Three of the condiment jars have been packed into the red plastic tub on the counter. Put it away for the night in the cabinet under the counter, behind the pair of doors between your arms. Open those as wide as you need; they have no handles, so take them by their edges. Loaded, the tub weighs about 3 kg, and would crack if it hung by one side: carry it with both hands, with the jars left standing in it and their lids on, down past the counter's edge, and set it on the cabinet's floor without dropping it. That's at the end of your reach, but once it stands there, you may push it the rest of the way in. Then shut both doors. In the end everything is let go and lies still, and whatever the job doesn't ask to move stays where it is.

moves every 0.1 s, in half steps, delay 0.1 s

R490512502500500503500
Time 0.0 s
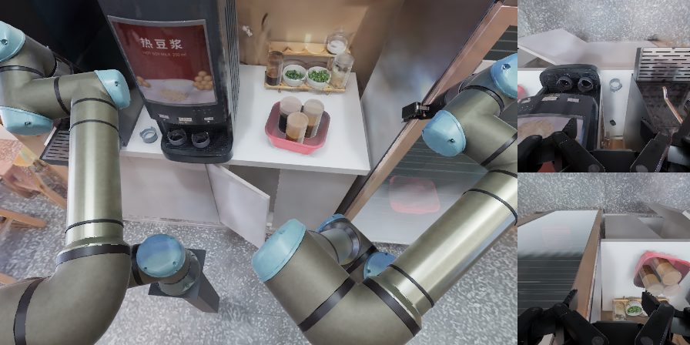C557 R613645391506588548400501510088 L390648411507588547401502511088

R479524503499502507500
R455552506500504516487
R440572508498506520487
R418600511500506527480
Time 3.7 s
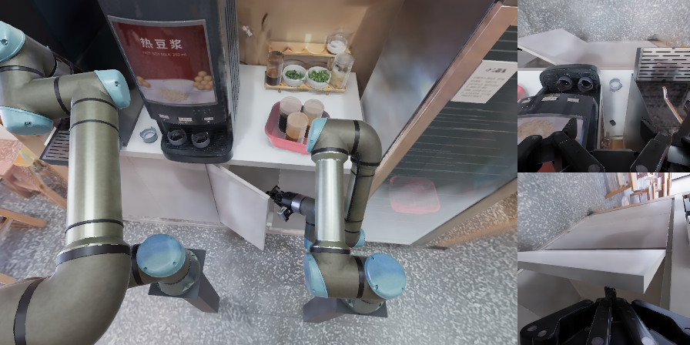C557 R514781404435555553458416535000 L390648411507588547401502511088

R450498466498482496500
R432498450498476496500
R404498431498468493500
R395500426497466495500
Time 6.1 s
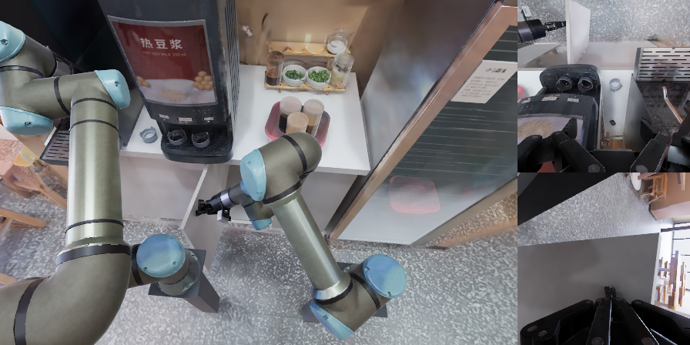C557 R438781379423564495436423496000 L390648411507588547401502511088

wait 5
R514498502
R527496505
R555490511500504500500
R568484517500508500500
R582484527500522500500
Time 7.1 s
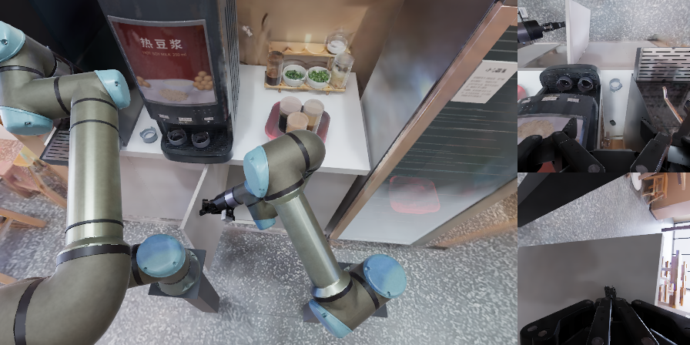C557 R444781380424565495436424497000 L390648411507588547401502511088

R583484533500534500500
R576490538498552499500
R568494538497560497500
R562498539497566497500
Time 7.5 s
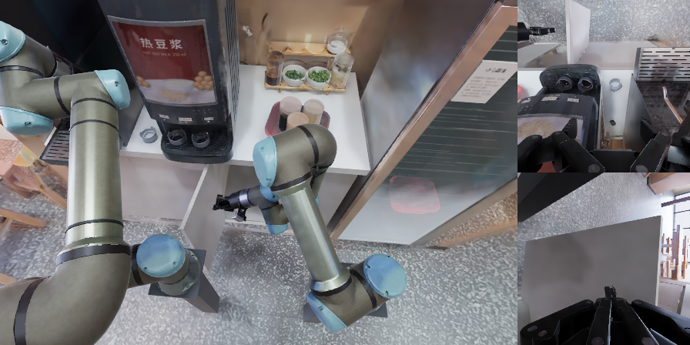C557 R458778386425565513436424512000 L390648411507588547401502511088

R560498537497566497500
R560498537497566497500
R560498537497566497500
R560498537498566499500
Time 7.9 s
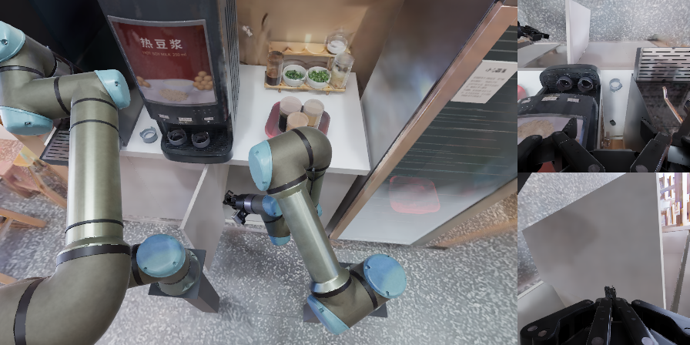C557 R469778393437567541446425539000 L390648411507588547401502511088

R562498536498566499500
R562498536497566497500
R562498536497566497500
R560494537498566499500
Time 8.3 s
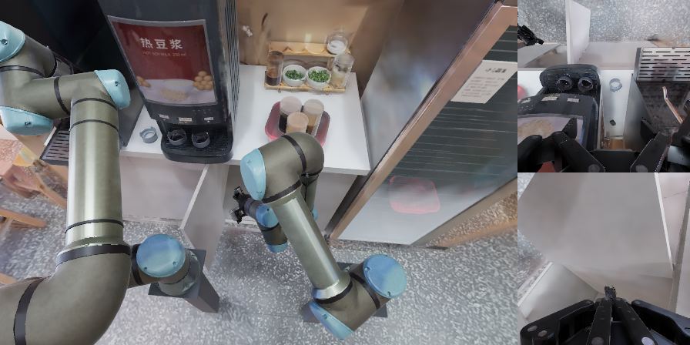C557 R480778399460568561465427559000 L390648411507588547401502511088

R560494537498566499500
R560492537498566499500
R560492537498566499500
R563500540501564498500
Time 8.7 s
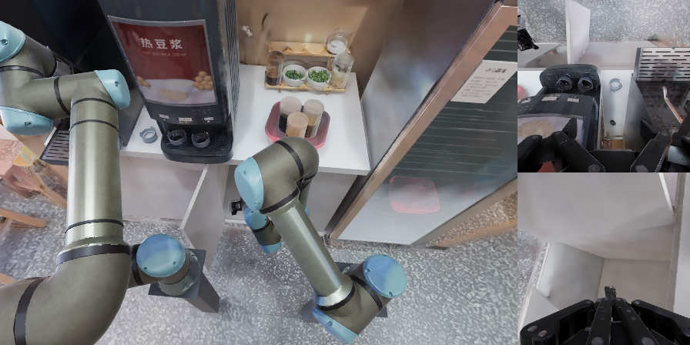C557 R491778405489570571491428569000 L390648411507588547401502511088

R566508543504560498500
R574528549511552496500
R581546553518544495500
R588566564524536491500
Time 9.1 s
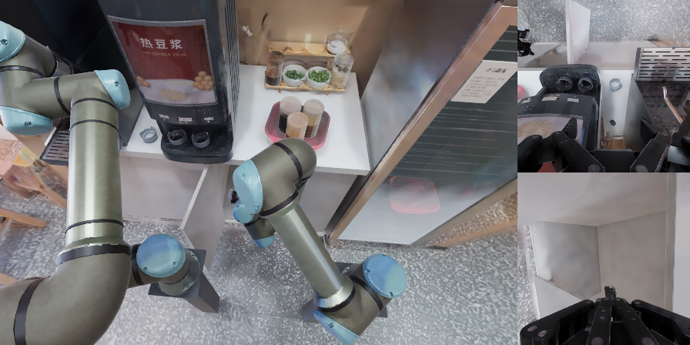C557 R504781413517567573514426565000 L390648411507588547401502511088

R587574571526532491500
R575576582524532491500
R562574587519532493500
R550560589510534495500
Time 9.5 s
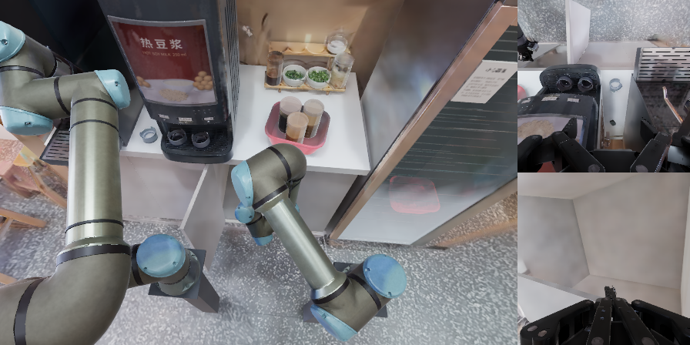C557 R518794426535554576522416549000 L390648411507588547401502511088

R547554586505536497500
R549536575503540497500
R554530563504542498500
R555514543501538498500
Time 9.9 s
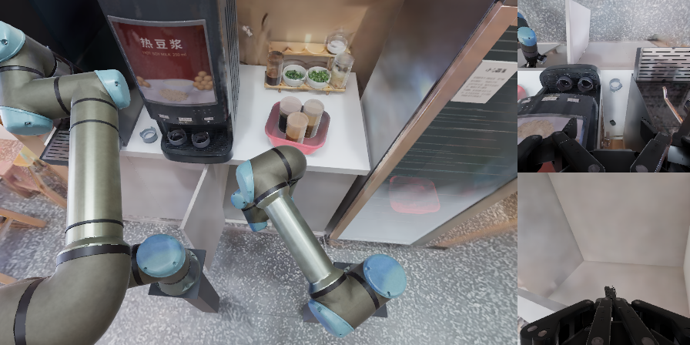C557 R526803441554550568531413540000 L390648411507588547401502511088

R552508532502534501500
R538502520500522500500
R524496518502516501500
R511496509
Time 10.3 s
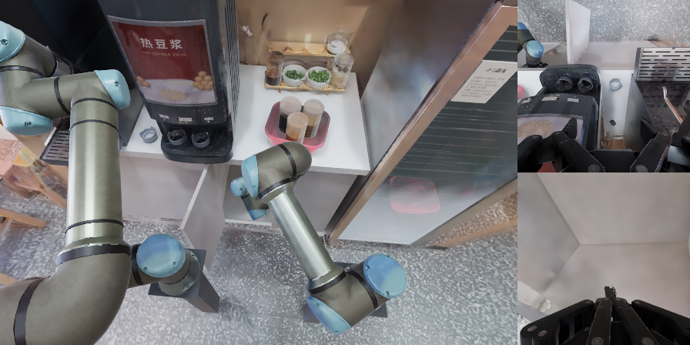C557 R534805446566550557537413533000 L390648411507588547401502511088

R503496505
R500496503
R500496503
R500496503
R500496503
R499496502
hold
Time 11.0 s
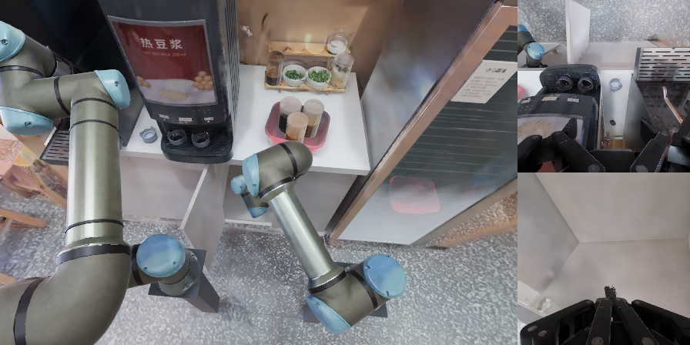C557 R535805447567550555538413532000 L390648411507588547401502511088

hold
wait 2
R499500489
R500500479
R498500453
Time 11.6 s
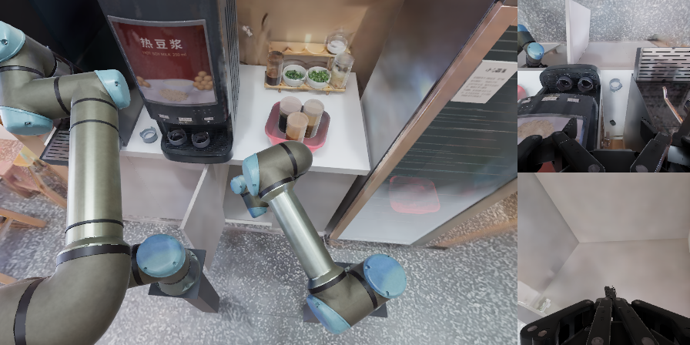C557 R535804446567550555538413532000 L390648411507588547401502511088

R497500436
R499498411
R501496399500502500500
R510492386499508502500
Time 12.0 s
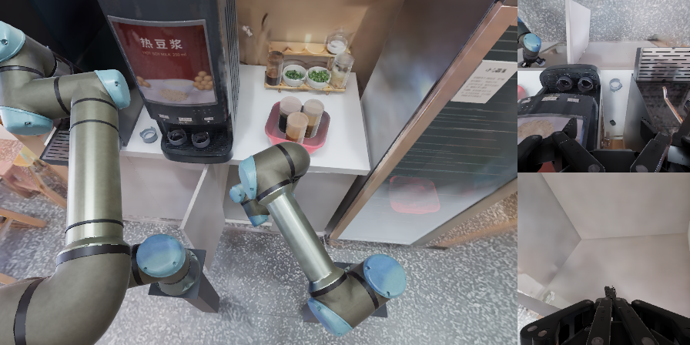C557 R535804434567550555538413532000 L390648411507588547401502511088

R517488381497512503500
R530482375498518506500
R537478373498522506500
R550474376496528507500
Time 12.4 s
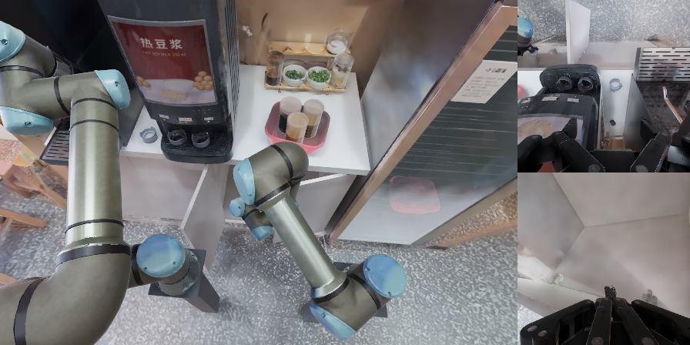C557 R539802412570552549542414530000 L390648411507588547401502511088

R558472383496530507500
R574470392495534509500
R587468398496538507500
R598468410498540509500
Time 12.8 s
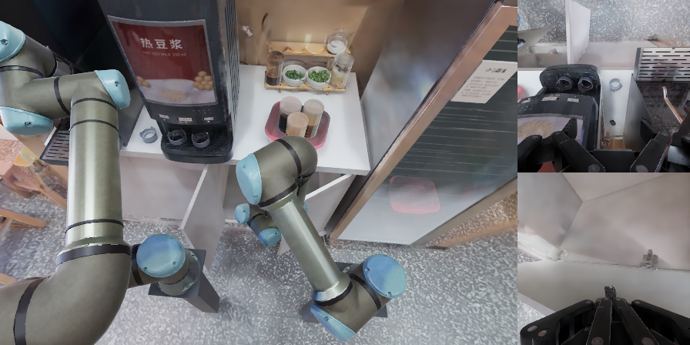C557 R550796391576556533551417523000 L390648411507588547401502511088

R599468414498540509500
R602468427498540509500
R604468434498538509500
R604472445499536507500
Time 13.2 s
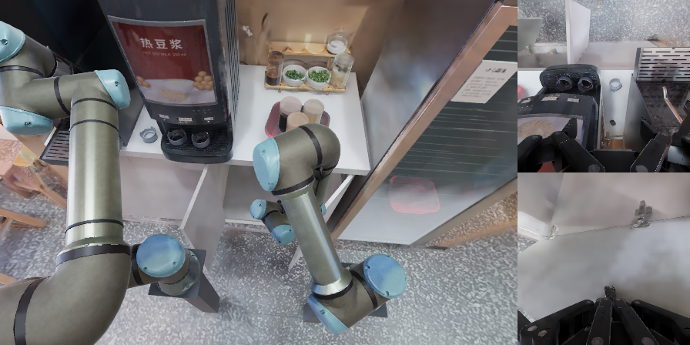C557 R568790377578561513560420510000 L390648411507588547401502511088

R603472450499534507500
R599476457499532504500
R597476463499530504500
R590480470500526503500
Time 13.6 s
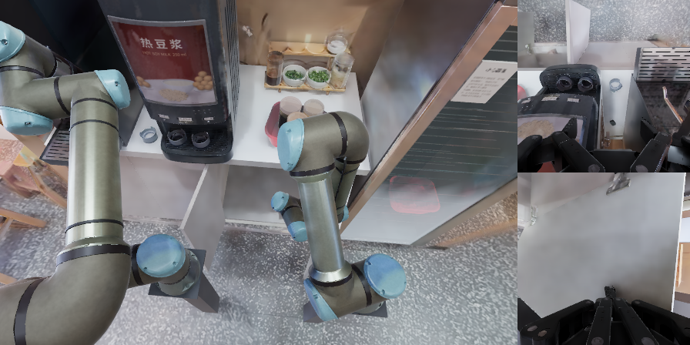C557 R586785368577563496563423497000 L390648411507588547401502511088

R588482476502524501500
R580486482500520500500
R576488484500518500500
R564492487497512500500
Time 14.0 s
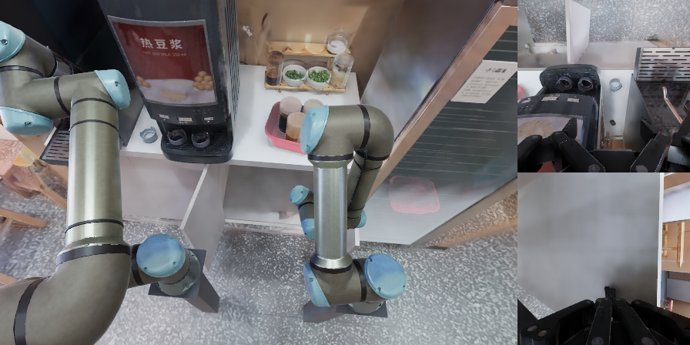C557 R601782364575564486563423487000 L390648411507588547401502511088

R557496489500510500500
R548498494498506499500
R542500495
R530500497497502500500
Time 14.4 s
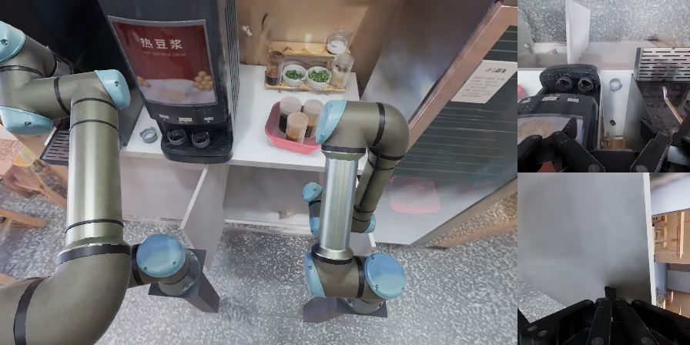C557 R611781363575564481562423484000 L390648411507588547401502511088

R521502494
R511502496
R505502497
hold
